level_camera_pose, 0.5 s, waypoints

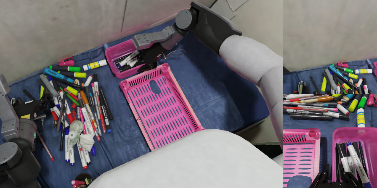R -8 862 424, -61 74 -27, -40 0 92, 19. L -317 694 243, -21 61 76, 96 -3 29, 70. Camera 906, 0 94 34, 100 0 0
R498715356439574473460500592019 L421673311479561576596497529070

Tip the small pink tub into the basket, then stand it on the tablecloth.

R498716356439574473460500592000
